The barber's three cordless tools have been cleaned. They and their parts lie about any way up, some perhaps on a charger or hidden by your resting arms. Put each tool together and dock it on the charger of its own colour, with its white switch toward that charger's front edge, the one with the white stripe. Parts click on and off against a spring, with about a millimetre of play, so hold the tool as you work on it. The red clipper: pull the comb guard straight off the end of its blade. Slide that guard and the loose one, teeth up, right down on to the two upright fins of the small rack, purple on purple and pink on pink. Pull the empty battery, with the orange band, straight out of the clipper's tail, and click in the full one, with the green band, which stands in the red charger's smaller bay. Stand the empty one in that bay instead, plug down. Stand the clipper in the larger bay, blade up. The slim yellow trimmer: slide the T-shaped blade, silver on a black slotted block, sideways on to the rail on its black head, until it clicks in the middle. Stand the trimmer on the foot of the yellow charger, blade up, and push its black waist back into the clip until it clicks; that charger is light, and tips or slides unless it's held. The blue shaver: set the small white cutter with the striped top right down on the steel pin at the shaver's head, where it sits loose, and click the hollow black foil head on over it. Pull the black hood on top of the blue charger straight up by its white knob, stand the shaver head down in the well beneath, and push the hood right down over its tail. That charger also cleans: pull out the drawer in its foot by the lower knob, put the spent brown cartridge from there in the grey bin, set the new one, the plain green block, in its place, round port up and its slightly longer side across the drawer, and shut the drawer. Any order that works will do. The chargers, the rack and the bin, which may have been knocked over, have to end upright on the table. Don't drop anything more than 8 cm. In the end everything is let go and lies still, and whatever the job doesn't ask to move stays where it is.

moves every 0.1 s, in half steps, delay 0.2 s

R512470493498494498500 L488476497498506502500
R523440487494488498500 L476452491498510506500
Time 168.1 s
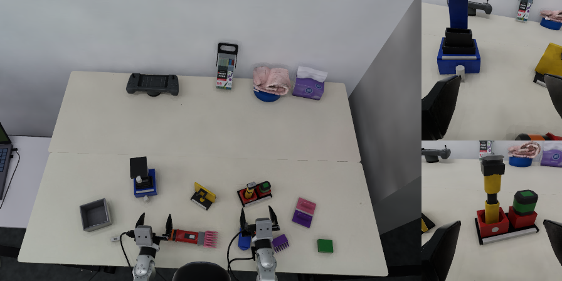C562 R541754326491517598600500509082e544748235 L461754319513517598598481490082e457746229

R549414474490476498500 L451430484494522510500
R564408465484466499500 L435422479493528514500
R582414454480458499500 L417428472491534516500
R588420450478454501500 L408436468489536517500
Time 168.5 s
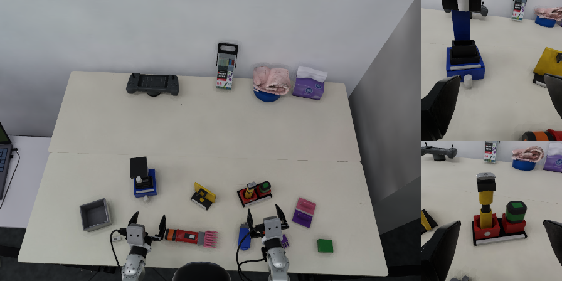C562 R547745323482522596598496519082e552745236 L456746317521521596597486481082e450744230

R584434456482464503500 L396442469489534517500
R574444464486474505500 L390446469489534517500
R545466478494488506500 L405454475495526512500
R528476491 L421454480498520510500
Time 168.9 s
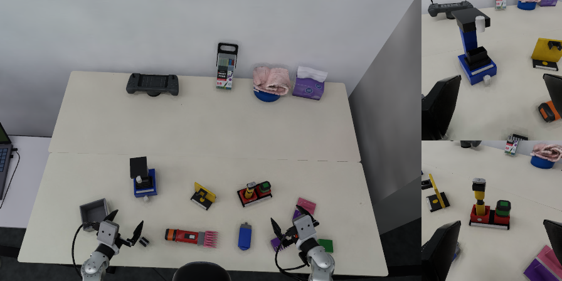C562 R560733316459535584589497545082e570734238 L442736312541532585591496458082e433734232

R512488497 L449470488502508506500
R510490500 L468478498
R510490500 L482486501
R510490500 L484488501
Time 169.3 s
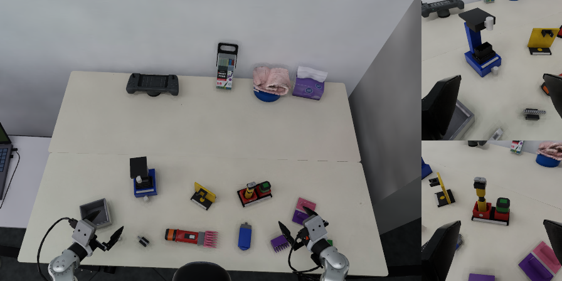C562 R563730314454536581587499549082e573730238 L432731309551536578584498446082e425726232

R508492500 L486488501
R504496500 L486488501
L490492500
L492496500
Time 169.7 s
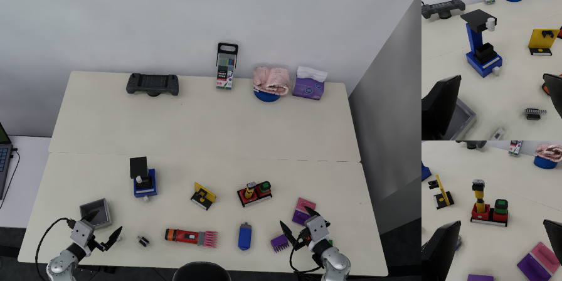C562 R564729314455535582588499548082e573730238 L431730309550536579585499447082e425726232

L496498500
hold
hold
hold
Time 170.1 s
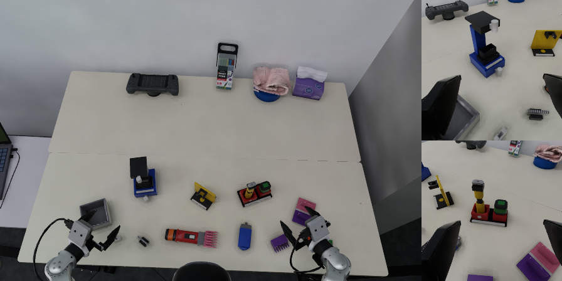C562 R564729314455535582588499548082e573730237 L430730309549536580585499448082e425726232

R508526492496502498500
R513552485492504496500
R519582469490508492500
R518596457488508491500
R511600447490506490487
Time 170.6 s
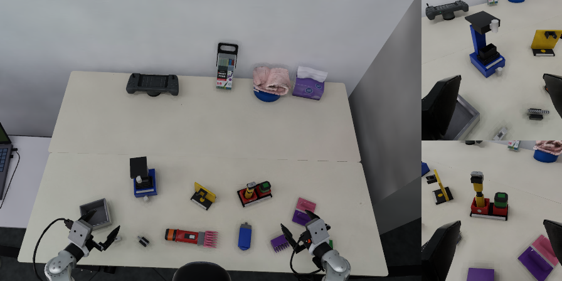C562 R566737311457539582589502546082e570731233 L430730309549536580585500448082e425726232

R505598444490504490487
R493598446490504490489
R481598449490502492495
R474582469494500494500
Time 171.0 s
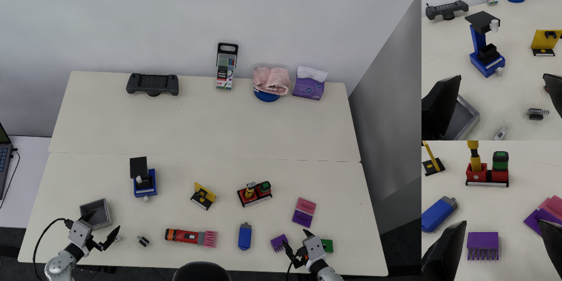C562 R568752302462545581591502541069e565734225 L430730309549536580585500448082e425726232

R471566487496498494500
R480540499496498496500
R486520501
R492508500
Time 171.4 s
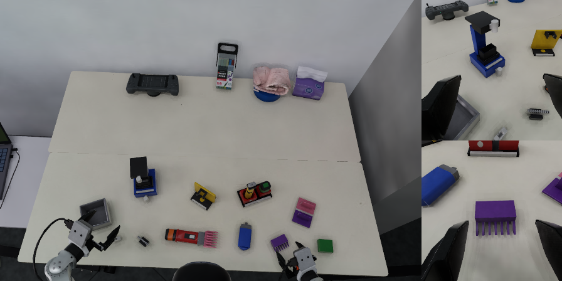C562 R565766297465550579592502540066e559736220 L430730309549536580585500448082e425726232

R494504498
R494504498
R494504498
R494502498
R496500500
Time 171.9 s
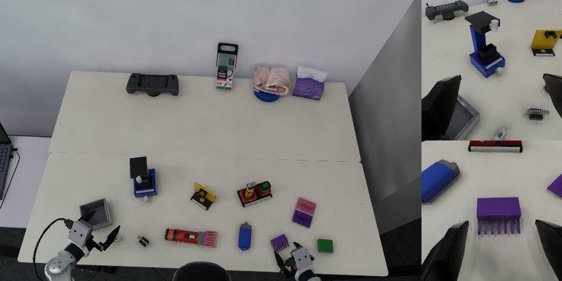C562 R564767297465551579592502540066e558737221 L430730309549536580585500448082e425726232

hold
hold
hold
R494508510500498498500
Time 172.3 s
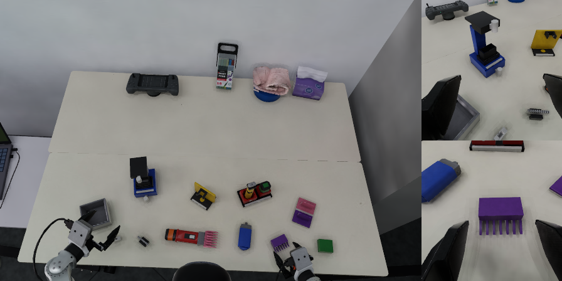C562 R564767297464551579592502540066e558737221 L430730309549536580585500448082e425726232

R491514518
R493514516
R495516512
R495514512
R495512514
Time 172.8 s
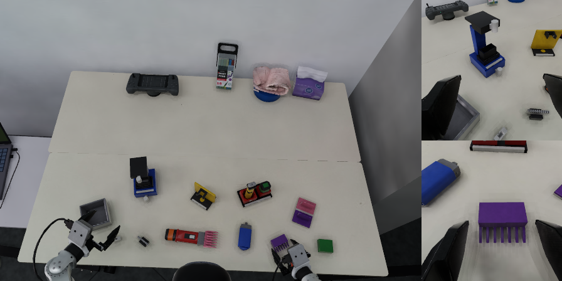C562 R562769300464551578591501541066e558738223 L430730309549536580585500448082e425726232

R496510510
R496510510
R496510510
R495510512
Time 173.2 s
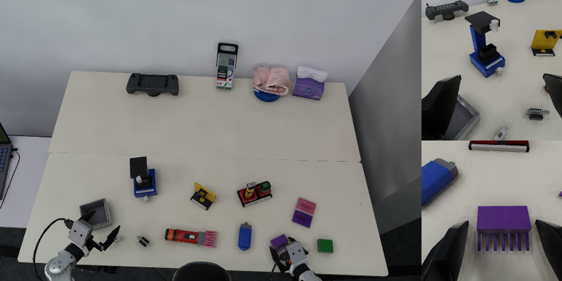C562 R561770302464551578591501541066e558739225 L430730309549536580585500448082e425726232

R494508510
R496506506
R500504502
R500504502500500500460
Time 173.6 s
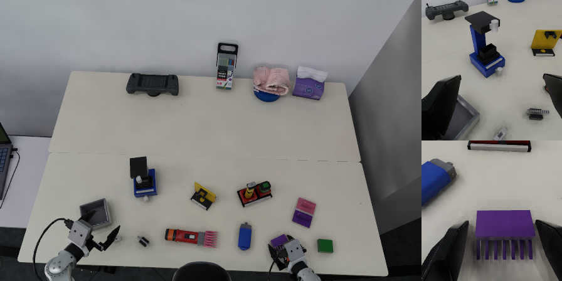C562 R561771303464551578591501541066e558740226 L430730309549536580585500448082e425726232

R500502502500500500460
R500500502500500500460
R500500500500500500460
R500500500500500500460
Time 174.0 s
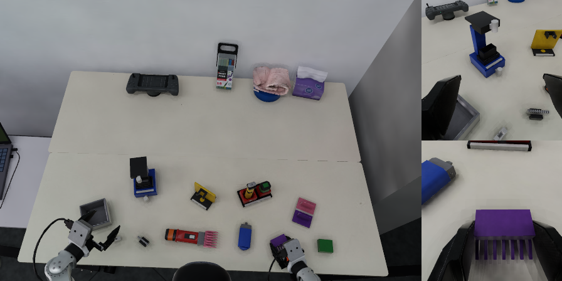C562 R561772304464551578591500541051e558740226 L430730309549536580585500448082e425726232

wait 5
R502480502500496496490
R502458504502492492490
R508448510503478476490
R513450511502468466490
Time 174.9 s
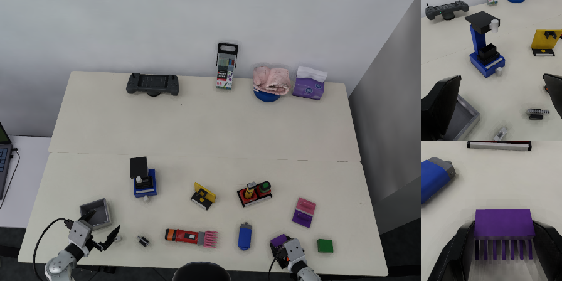C562 R561770304465553577590498543051e560739227 L430730309549536580585500448082e425726232

R519460515502462458490
R519466517502460456490
R519472517502460456490
R521480513500460456490
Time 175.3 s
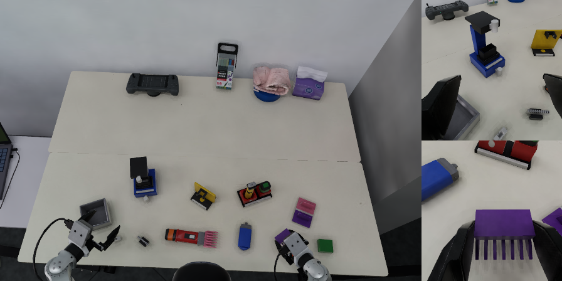C562 R563763306461559571579481559051e566734229 L430730309549536580585500448082e425726232

R521484513502460456490
R521484515502460456490
R523488515502460456490
R523488515502460456490
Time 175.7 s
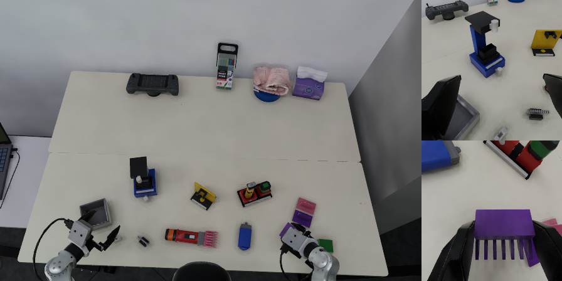C562 R565759309462569561554463576051e573729235 L430730309549536580585500448082e425726232

R525488515502460454490
R525490515500460454490
R525492515500460454490
R525494515500462456490
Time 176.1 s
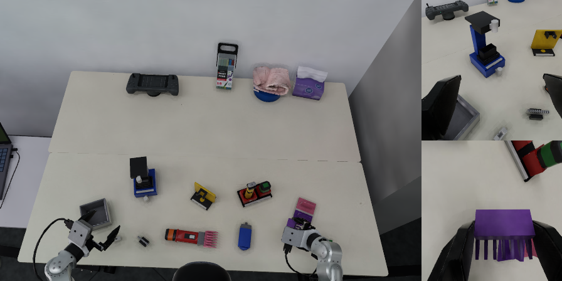C562 R568757311467578553522452585051e577723241 L430730309549536580585500448082e425726232

R527494513500460454490
R527494515502460454490
R529496515502460454490
R529496517502462454490
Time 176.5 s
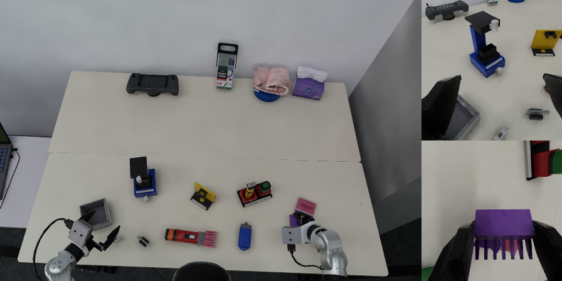C562 R571756314477586546486450586051e578719247 L430730309549536580585500448082e425726232

R529496517502462454490
R529498517502462454490
R529500517502460454490
R531500517502460452490
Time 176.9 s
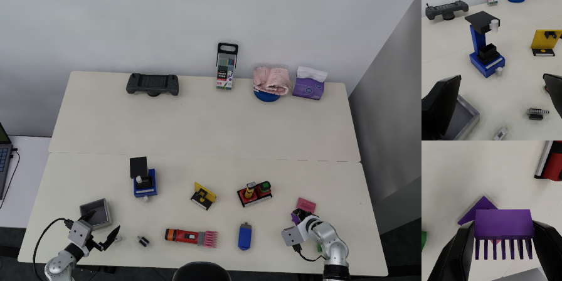C562 R575756317490590543453457577051e579715252 L430730309549536580585500448082e425726232

R533504514500462452490
R533504516502462452490
R533508516502462454490
R533510516502462454490
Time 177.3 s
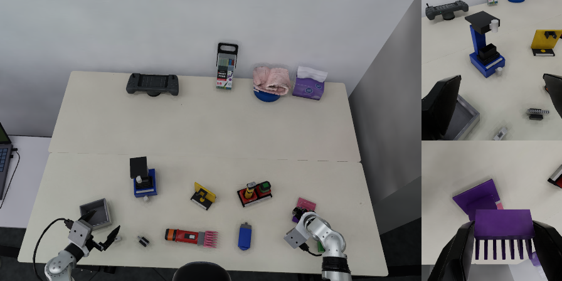C562 R578758319503590543425474561051e578714256 L430730309549536580585500448082e425726232

R529510517502468460490
R523512515502474466490
R513504513503486480490
R508494510504494490490
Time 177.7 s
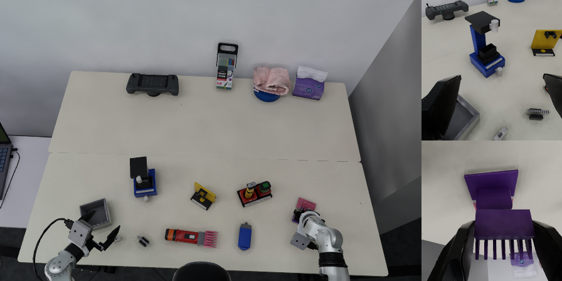C562 R582761321515588545410494542051e578713259 L430730309549536580585500448082e425726232

R506488510
R506486510
R508486510
R506486508
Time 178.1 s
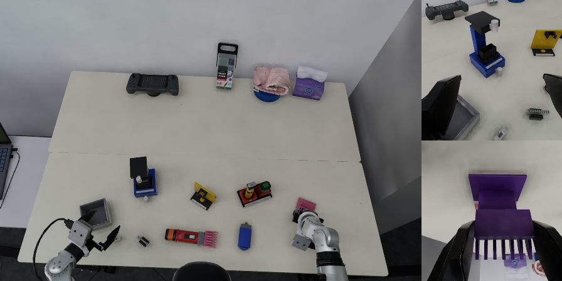C562 R583763321518587545407500537051e577714259 L430730309549536580585500448082e425726232

R508490506
R506492504
R504494504
R502496502
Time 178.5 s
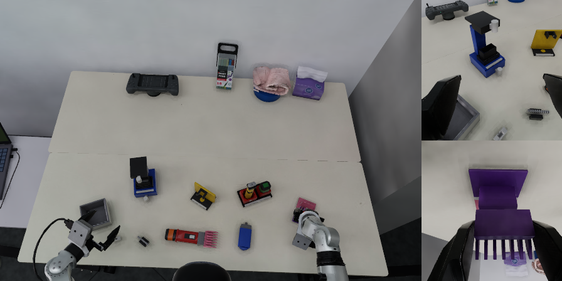C562 R583762322519587546407500538051e577713259 L430730309549536580585500448082e425726232

hold
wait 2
R504502502500502500490
R506506504500504500490
R506508504
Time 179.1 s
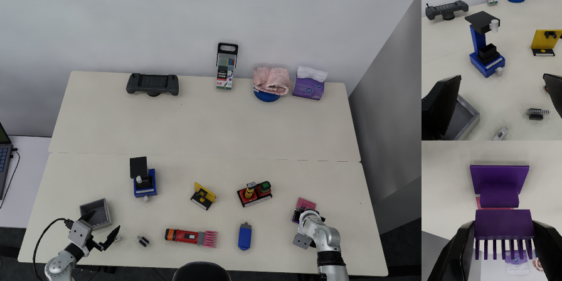C562 R584761322519586547408500538051e577713259 L430730309549536580585500448082e425726232

R500510502
R498508500
R496508498
R496506498
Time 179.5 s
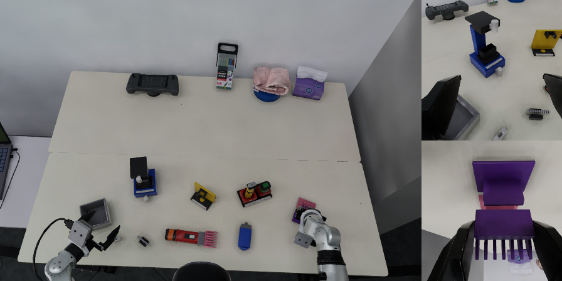C562 R585762323520586547408500540051e577714260 L430730309549536580585500448082e425726232

R496506498
R496506498
R498504498
hold
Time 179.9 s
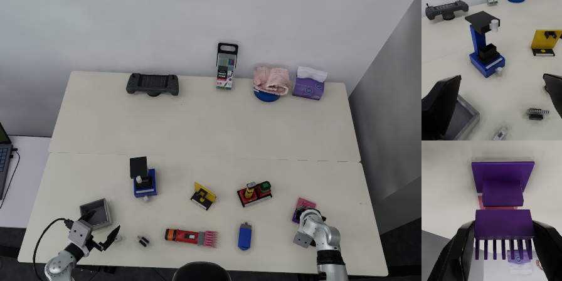C562 R585762323520586547408500540051e577714260 L430730309549536580585500448082e425726232

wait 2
R500502500
R500504498
R500504498
R498504498
hold
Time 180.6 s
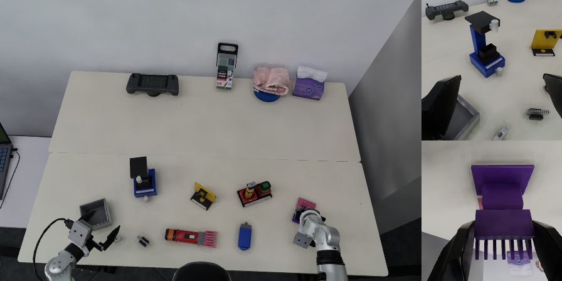C562 R585763323520586546408500540051e577714260 L430730309549536580585500448082e425726232

R496502500
R498506500
R498508500
R500510500
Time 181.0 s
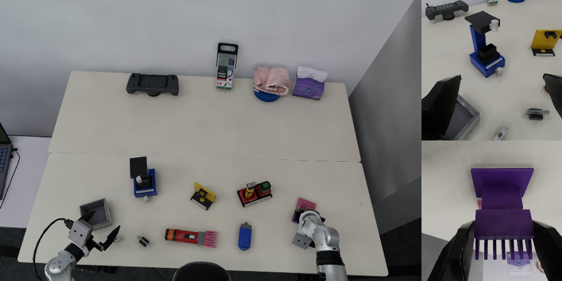C562 R584763323520586546408500540051e577714260 L430730309549536580585500448082e425726232

R500510500
R500508502
R502504500
hold
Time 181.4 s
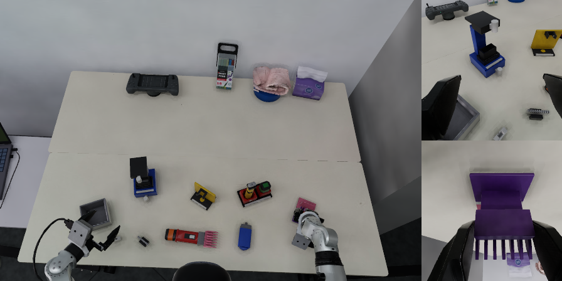C562 R584765322520586547408500539051e577715260 L430730309549536580585500448082e425726232

hold
hold
R500508500
R500516500
R502520502502500500490
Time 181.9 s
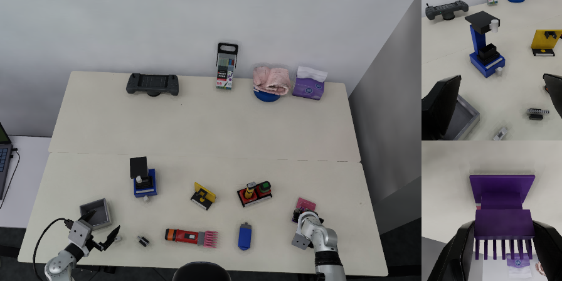C562 R584766322520586547408500539051e577715260 L430730309549536580585500448082e425726232

R502520500502500498490
R502512500
R502506500
R500502502502500500515
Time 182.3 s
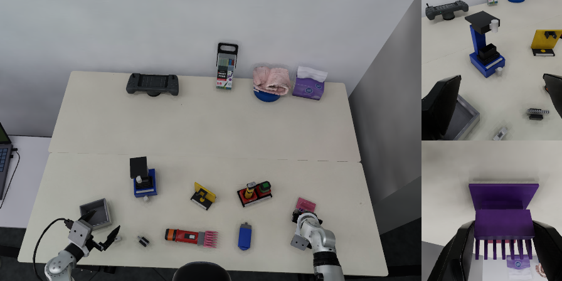C562 R584769323520586547408499539051e576717259 L430730309549536580585500448082e425726232

R500502500500500500515
R500502500500500500512
hold
hold
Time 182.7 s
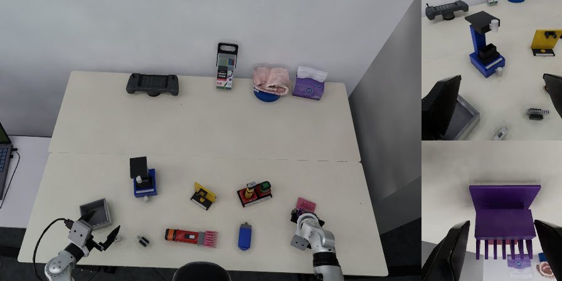C562 R585769323520585548408499540064e576717259 L430730309549536580585500448082e425726232

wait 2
R496486492 L513518511492488500500
R493472484 L523536523484478503500
R487464483 L540552532478466503500
R483462489 L548562534474460503500
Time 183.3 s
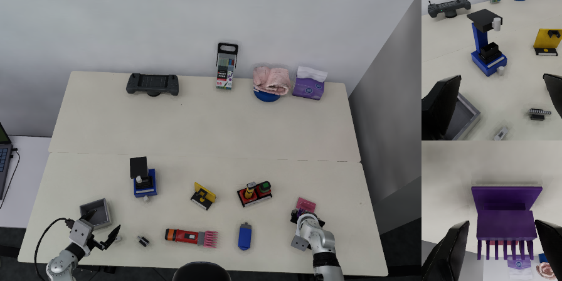C562 R585769321521586547408501540064e577717259 L430731310545538581588499452082e426726233

R486476495 L550568532470458503482
R490486498 L550572530468458504482
R494494500 L548580530466460504465
R498496500 L548586532464460506473
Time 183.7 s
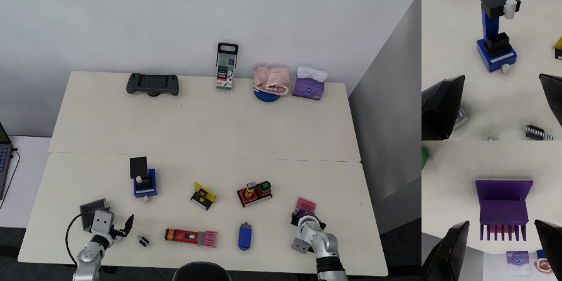C562 R583764319521585548408501539064e578714256 L438741318520550584598496479065e432735244

R500496500 L544592540464462508476
R500494502 L544598546464464508488e577526568
R498496500 L526584547475472511494e544506542
L528566545484484507500
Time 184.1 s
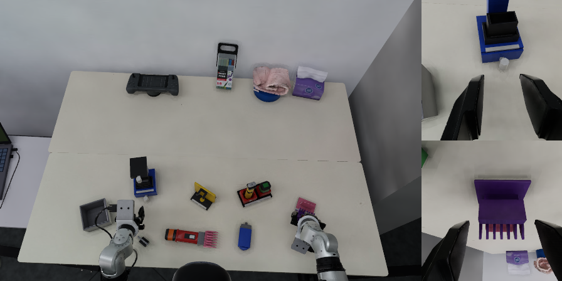C562 R583763319521585548408500539064e578714256 L445753325501564577600494503032e443743258

L522534531494494502500
L517510517
L514496509
L516492509
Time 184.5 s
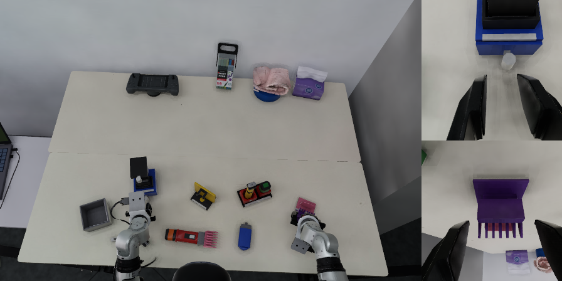C562 R583763319520586548408500539064e578714256 L447765330491572569599498515028e448744263

L516492509
L516492509
L510494508
L506494504
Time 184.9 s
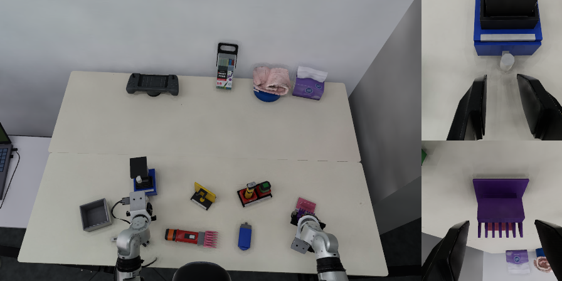C562 R583763319520585548408500539064e578714256 L448764331491572569599499515028e449744263

L504496502
hold
hold
hold
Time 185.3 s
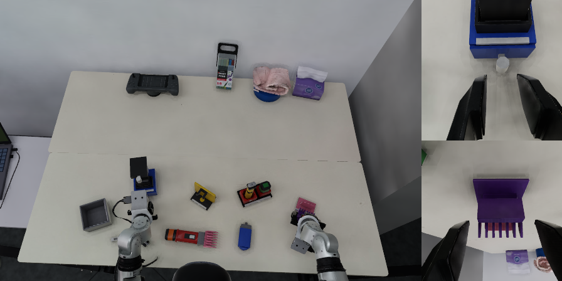C562 R583763319520585548408500539064e578714256 L449764331491571570599499514028e449744264

hold
L500508510
L501516518
L499520522
L497516516
L497512514
L497512512
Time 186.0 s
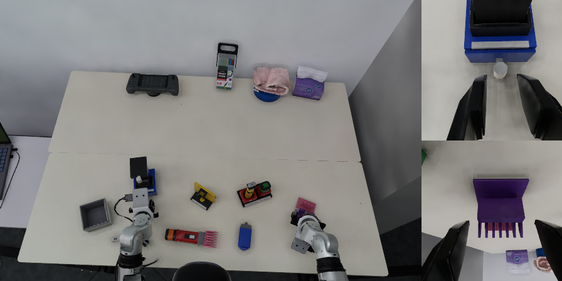C562 R583763319520585548408500539064e578714256 L449766334492571570599498514028e449743264

L495512512
L495512512
L495512514
L496508510
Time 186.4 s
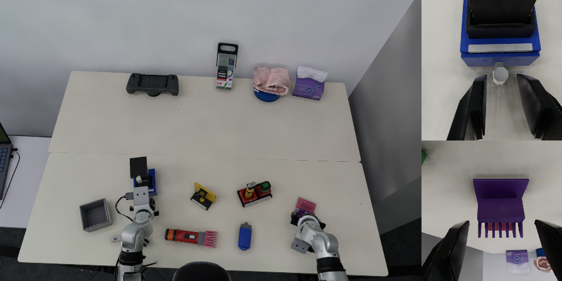C562 R583763319520585548408500539064e578714256 L449768336492571570599498513028e448743265

L494504504
L496500502
L496500502500500502472
L496500502500500502472
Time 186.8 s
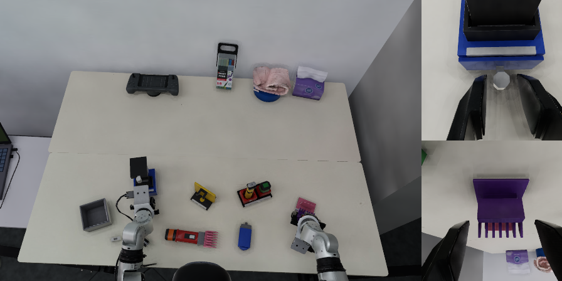C562 R583763319520585548408500539064e578714256 L449769337492571570599499514028e448742266

L498500500500500500486
L498498500500500500487
L498500500500500500487
L498500500500500500487
